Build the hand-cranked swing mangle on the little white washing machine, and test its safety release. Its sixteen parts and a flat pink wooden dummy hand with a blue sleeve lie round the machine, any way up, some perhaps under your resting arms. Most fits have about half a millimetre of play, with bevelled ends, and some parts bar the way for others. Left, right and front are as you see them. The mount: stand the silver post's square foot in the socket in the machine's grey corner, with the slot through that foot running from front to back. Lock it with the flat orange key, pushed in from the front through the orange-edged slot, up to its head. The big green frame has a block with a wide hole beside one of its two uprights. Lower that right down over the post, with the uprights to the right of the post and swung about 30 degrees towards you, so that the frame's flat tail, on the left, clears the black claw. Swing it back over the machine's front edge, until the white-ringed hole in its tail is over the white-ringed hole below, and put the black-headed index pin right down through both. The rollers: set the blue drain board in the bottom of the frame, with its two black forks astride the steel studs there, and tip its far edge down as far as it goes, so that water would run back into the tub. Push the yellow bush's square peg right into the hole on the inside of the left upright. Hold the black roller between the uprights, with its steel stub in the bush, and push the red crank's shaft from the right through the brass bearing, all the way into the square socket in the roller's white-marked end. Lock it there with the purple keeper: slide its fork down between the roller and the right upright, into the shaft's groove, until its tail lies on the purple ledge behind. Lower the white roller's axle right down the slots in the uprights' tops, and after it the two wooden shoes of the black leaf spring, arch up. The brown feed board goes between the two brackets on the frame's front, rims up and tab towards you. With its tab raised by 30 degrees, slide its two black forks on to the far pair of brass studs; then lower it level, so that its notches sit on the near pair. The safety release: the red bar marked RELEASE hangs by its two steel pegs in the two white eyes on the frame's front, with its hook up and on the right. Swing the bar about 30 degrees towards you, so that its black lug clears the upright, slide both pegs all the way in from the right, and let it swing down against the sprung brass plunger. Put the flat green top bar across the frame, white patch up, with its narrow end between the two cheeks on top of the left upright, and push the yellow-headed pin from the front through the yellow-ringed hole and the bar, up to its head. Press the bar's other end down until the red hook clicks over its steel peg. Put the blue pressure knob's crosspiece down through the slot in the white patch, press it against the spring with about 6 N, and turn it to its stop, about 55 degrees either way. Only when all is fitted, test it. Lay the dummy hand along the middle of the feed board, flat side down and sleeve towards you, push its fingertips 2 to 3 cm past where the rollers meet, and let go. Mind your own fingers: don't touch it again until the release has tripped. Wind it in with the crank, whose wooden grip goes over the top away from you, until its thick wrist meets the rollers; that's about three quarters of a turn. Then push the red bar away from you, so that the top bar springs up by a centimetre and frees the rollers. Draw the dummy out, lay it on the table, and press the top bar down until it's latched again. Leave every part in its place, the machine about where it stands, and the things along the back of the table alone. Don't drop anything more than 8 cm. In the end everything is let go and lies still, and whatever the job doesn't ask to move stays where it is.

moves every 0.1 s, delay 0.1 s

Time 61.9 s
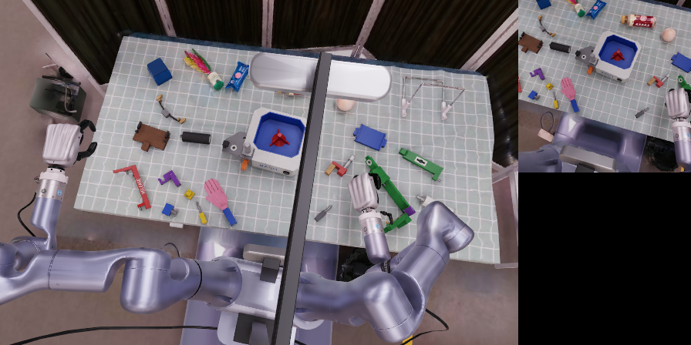C573 R587769318537590524448499585027e605696275 L391723339547576544505448585028e388657254

R503509502
R503508502
R502508501
R502505500
R501505500
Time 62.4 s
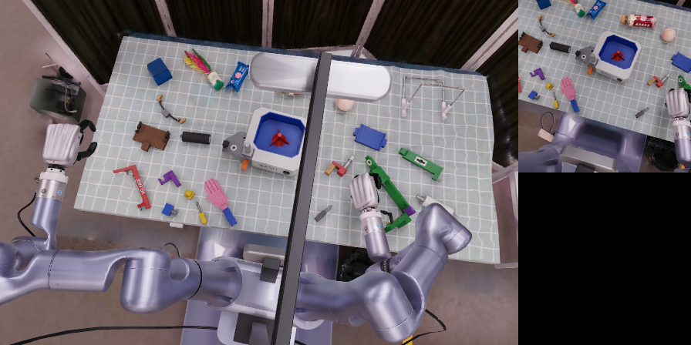C573 R589772319537590524448499585027e604698275 L391723339547576544505448585028e388657254

R502506501
R502507501
R501504501
R501503499
R501503498499500500469
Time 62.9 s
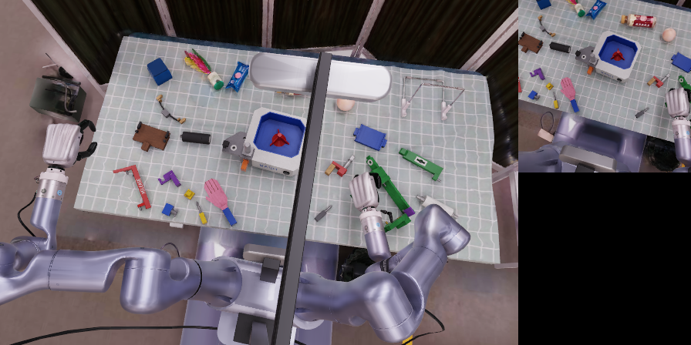C573 R589773320537590525447498585027e604699274 L391723339547576544505448585028e388657254

R501503498499500500469
R501503498499500500492
R501503498499500500492
R501503498499500500492
R501503499
R501503499
R501503498
R501503498
R501503498
R501503498
R501503498
R501503498
R500494499
R500485500500500500492
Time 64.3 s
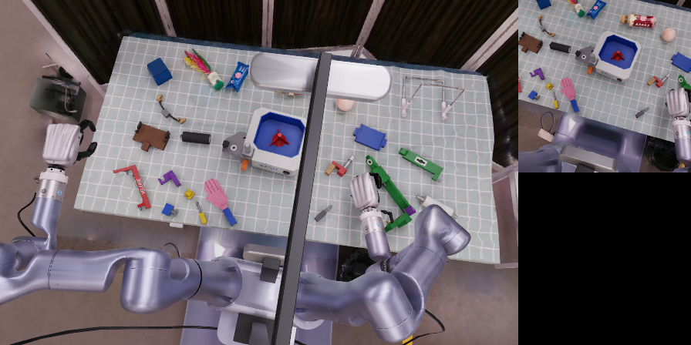C573 R589773319536590524448498585012e605698275 L391723339547576544505448585029e388657254

R500477502
R501474503
R501483502
R501493502
R501498501
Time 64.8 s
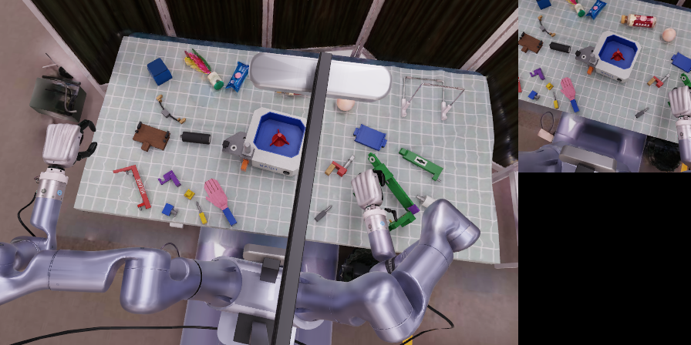C573 R589766320536590524448498585012e606691276 L391723339547576544505448585029e388657254

R501498501
R501498501
R500498501
R500498501
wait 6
R495484512498495506492
R491468524496490512492
R487461531496488513492
R483465529495489512492
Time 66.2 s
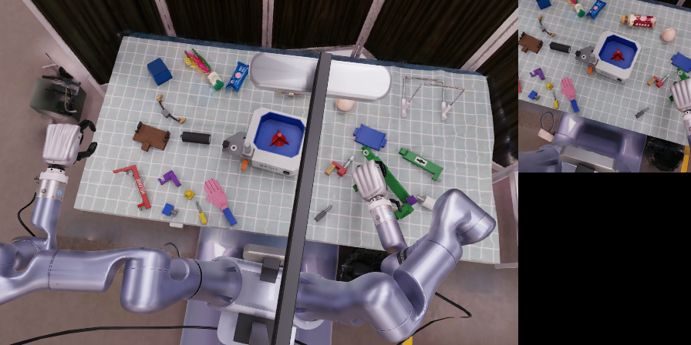C573 R586758326521595523441494580012e606678279 L391723339547576544505448585029e388657254

R477468527493489511492
R473469527492489511492
R468470525490490511492
R465471524490491510492
R466475520491493507492
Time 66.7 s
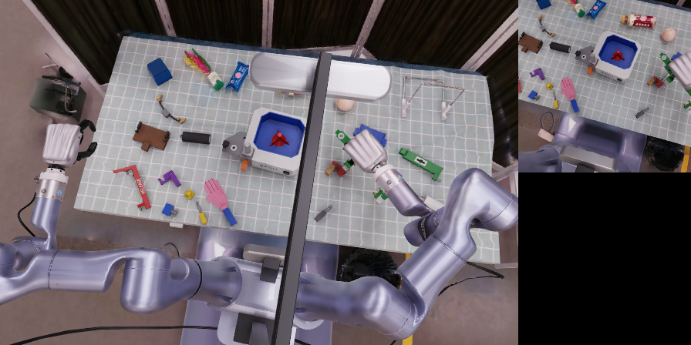C573 R571743338493599508430490571012e599649281 L391723339547576544505448585029e388657254

R469481516492495505492
R469484513492496506492
R480489509495498504492
R480490508496499502492
R473492506493499504492
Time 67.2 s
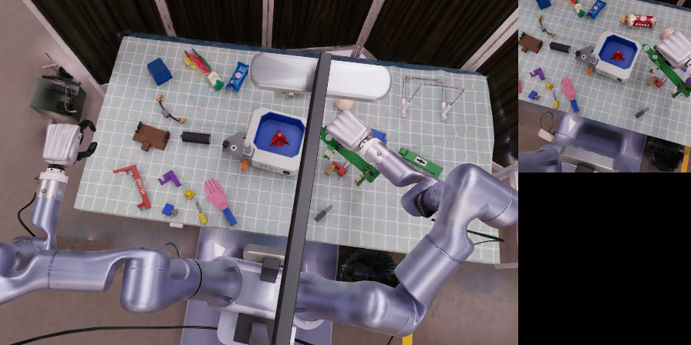C573 R556735344483598494426491567012e591638280 L391723339547576544505448585029e388657254

R464487509493498505492
R478492506495499503492
R477493505495500502492
R472495505493501503492
R462491506494500505492
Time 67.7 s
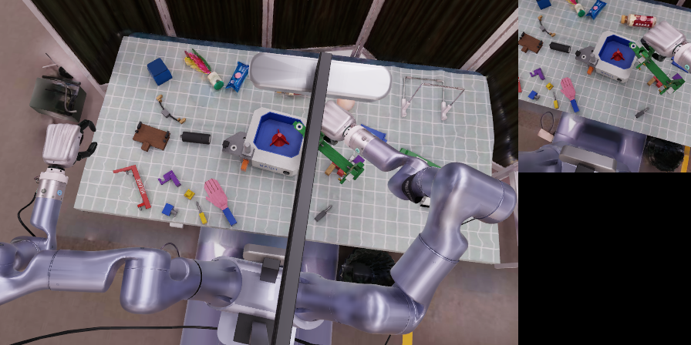C573 R542731347476595482426494568012e585634281 L391723339547576544505448585029e388657254

R476495503496500503492
R476497501495501502492
R470498502493502503492
R461495502494501504492
R475497501496501502492
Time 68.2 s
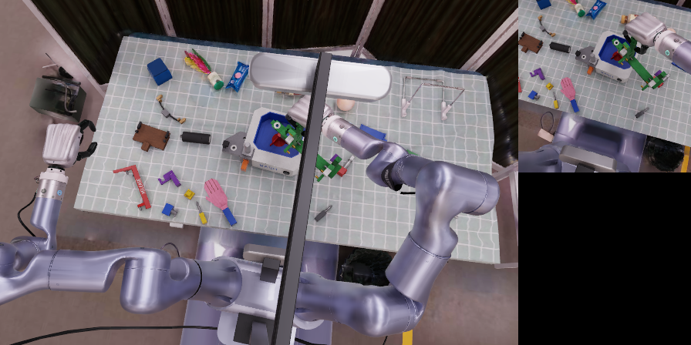C573 R527728348470591473428496569012e578632283 L391723339547576544505448585029e388657254

R475499499495502503492
R469500500494503503492e486502506
R463499499494502504492
R473500499496501503492
R480503499497501502492
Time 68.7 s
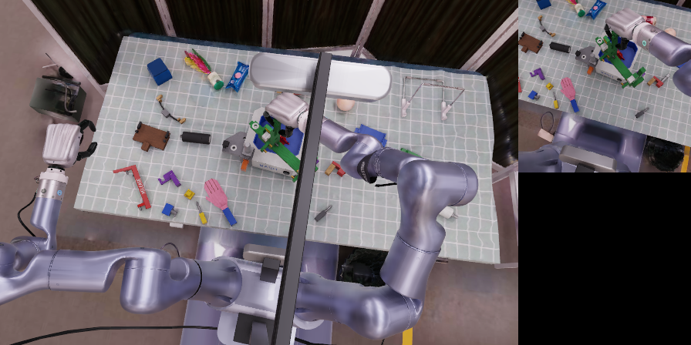C573 R512727348464587467430498571012e571632285 L391723339547576544505448585029e388657254

R481504499497502501492
R482504498497501501492
R485503498498501501492
R489503499498501501492
R490502500
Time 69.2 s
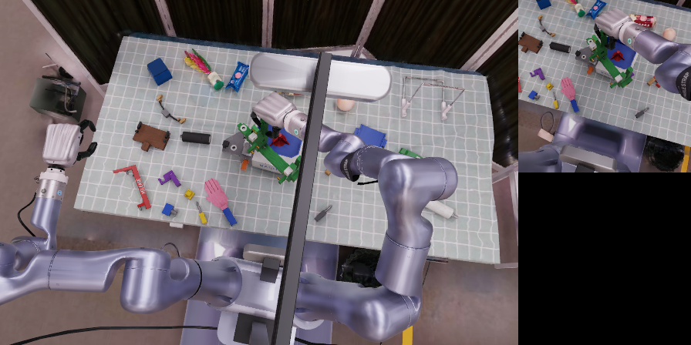C573 R504728347462585464431500572012e564633287 L391723339547576544505448585029e388657254

R492502500498501501492
R492502499
R492502499498501501492
R492502500
R494501500
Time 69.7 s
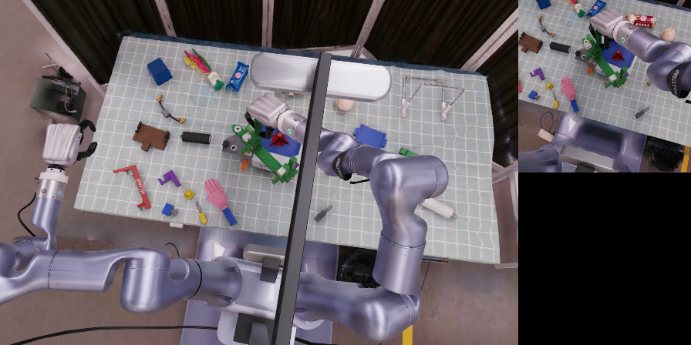C573 R500729347461584463432500573012e561634287 L391723339547576544505448585029e388657254

R497501499
hold
hold
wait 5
R500503500
R500506500
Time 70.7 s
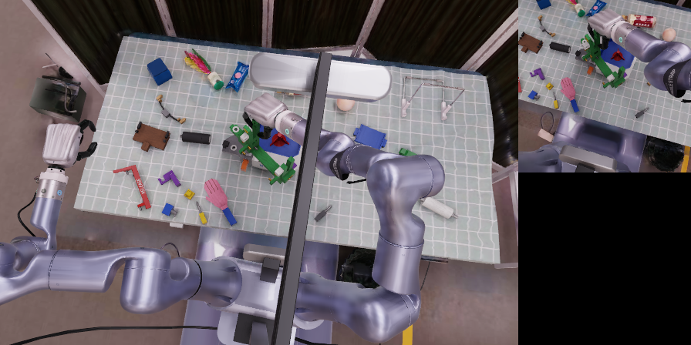C573 R499729347460584462432501573012e560634288 L391723339547576544505448585029e388657254

R500507501
R500507501
R501507501
R501505501
R501505501
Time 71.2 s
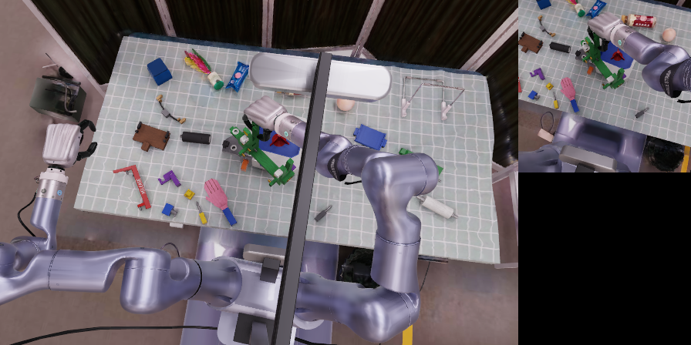C573 R499733347461584462432501573012e559636289 L391723339547576544505448585029e388657254

R500505502
R501505501
R501505501
R501506501
R501507500
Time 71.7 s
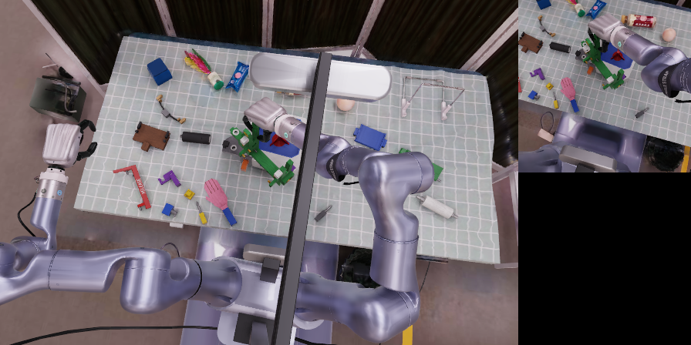C573 R499736347460584462432501573012e558638290 L391723339547576544505448585029e388657254

R501507501
R500505501
R500505501
R500505501
R500506501
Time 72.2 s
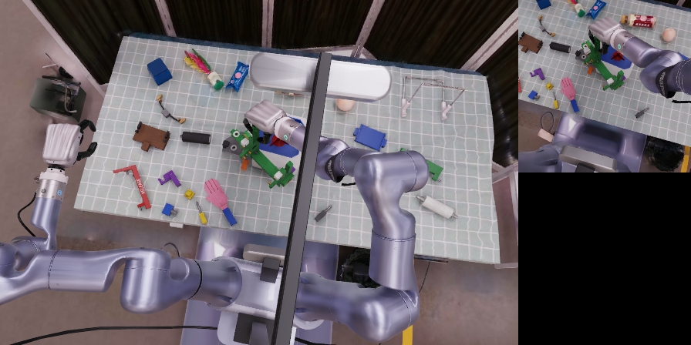C573 R499739347461584462432501573012e557640292 L391723339547576544505448585029e388657254

R500506501
R500506501
R500505501
R500506501
R500506501
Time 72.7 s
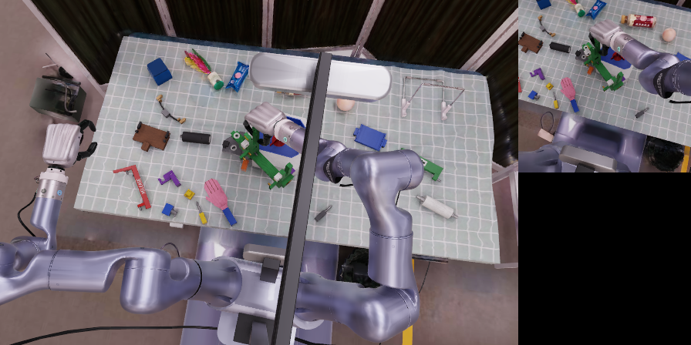C573 R499741347461584462432501573012e556642293 L391723339547576544505448585029e388657254

R500505501
R500505501
R500506501
R500506502
R500506502
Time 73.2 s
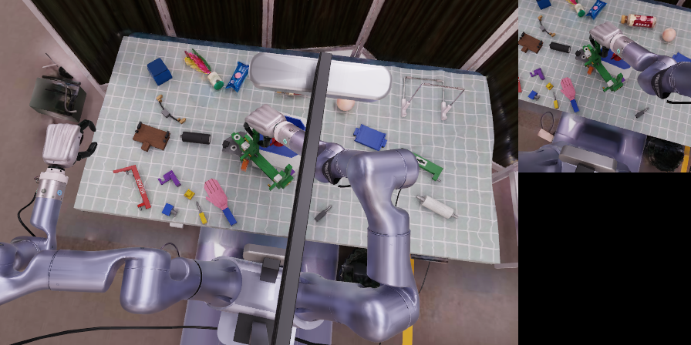C573 R499745347461584462432501573012e555644294 L391723339547576544505448585029e388657254

R500506501
R500505501
R500505501
R500506502
R500505502
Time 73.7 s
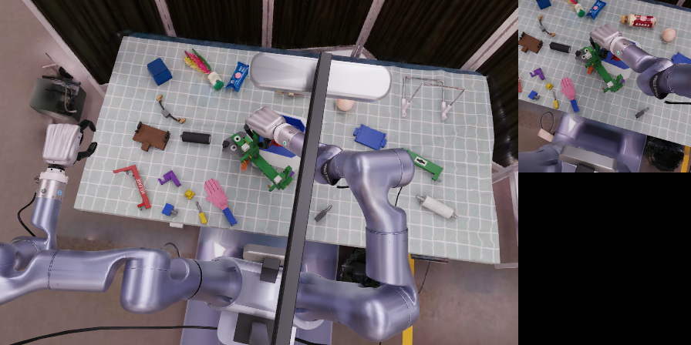C573 R499748347461584462432501573012e555647295 L391723339547576544505448585029e388657254

R500502501
R500500500
hold
hold
hold
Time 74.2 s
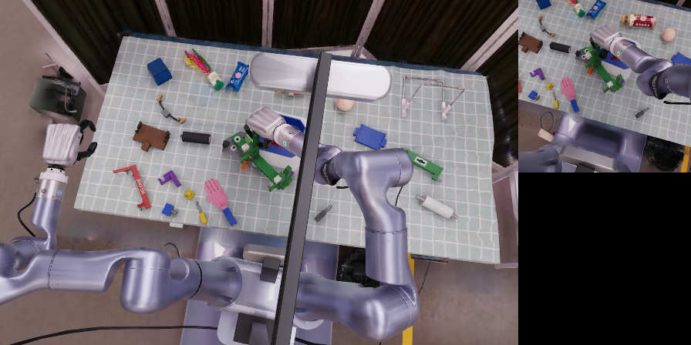C573 R499748347460584462432501573012e556648296 L391723339547576544505448585029e388657254

R500500503499492499492
R500500505498485498492
R500500500500500500492
R500500500500500500492
R500499499
hold
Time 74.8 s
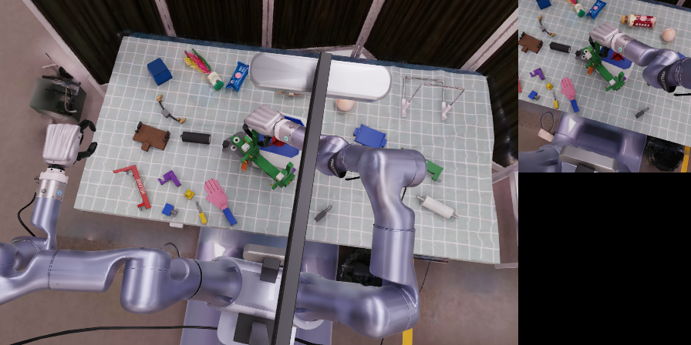C573 R499748348465583457425503567013e562650297 L391723339547576544505448585029e388657254

hold
Re494497499
R498499500499493500492
R499499503500491499492e517512502
R502500507501487498492e505512503
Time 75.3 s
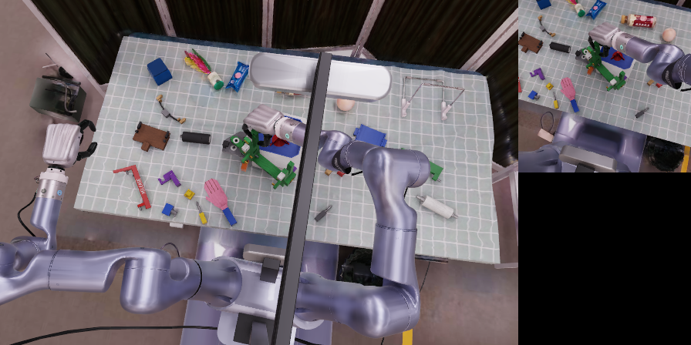C573 R499748348467582454422504562013e564652297 L391723339547576544505448585029e388657254

R501500505500491499492
R500501505503485498492
R500501506501482499492
R500500506502478499492
R499500505502478499492
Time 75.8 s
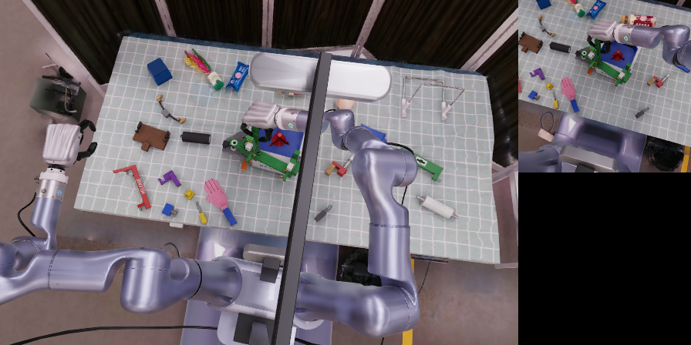C573 R499748350479582446409505542013e561658299 L391723339547576544505448585029e388657254

R499501504502487500492
R500502502502496500492
R500502501
R500500500500500500492
hold
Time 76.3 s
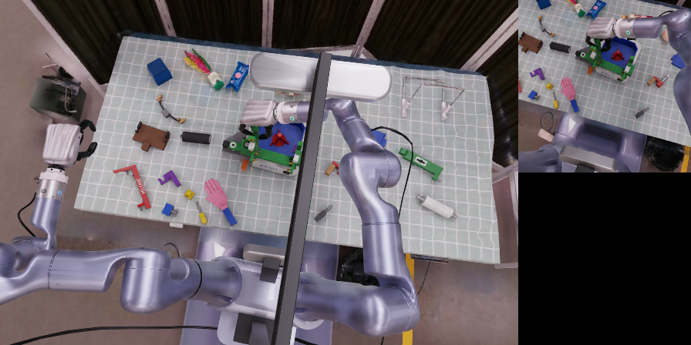C573 R499748351487583445404504528013e557666300 L391723339547576544505448585029e388657254

hold
hold
hold
R500500500500500500518
R500500500500500500518
R500500500500500500510
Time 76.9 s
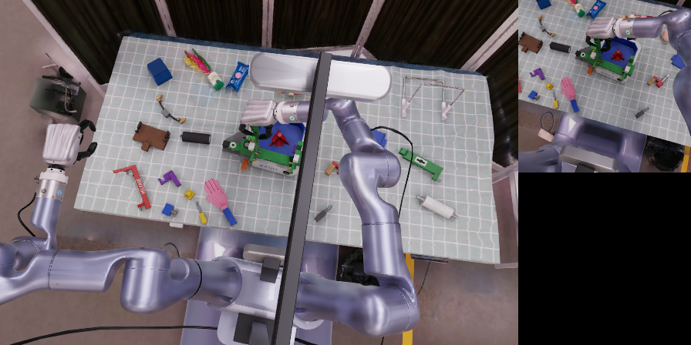C573 R499748351488583445404504527015e557666300 L391723339547576544505448585029e388657254

hold
hold
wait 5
R500493502 L515504498501505502505
R501487504 L529508495503509504505
R501482507 L537510494503511504500
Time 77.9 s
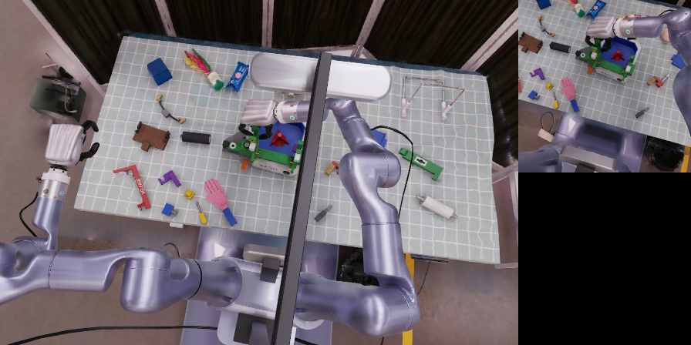C573 R499746351487582444404504528019e557666300 L394724339547577543510447584029e388658254

R501488505 L523506496502507502500
R502486505 L522505496502507503500
R503481505 L528509494503510505500
R503476508 L537511493503512504500
R503484506 L525507495502508502500
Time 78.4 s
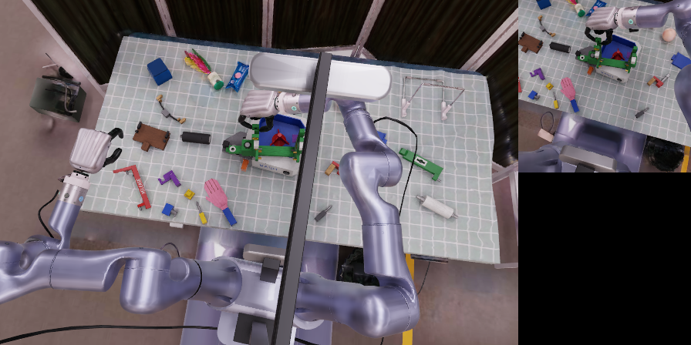C573 R499738353487582444404504528020e557663300 L409728336548579539527445579029e387663255

R504482506502501500500 L525506495502508502500
R505476508502502501500 L530509494503510504500
R506471510503503502500 L536511492503511504500
R506480508503502501500 L524507495502507503500
R518493497502505501500 L525507494502508503500
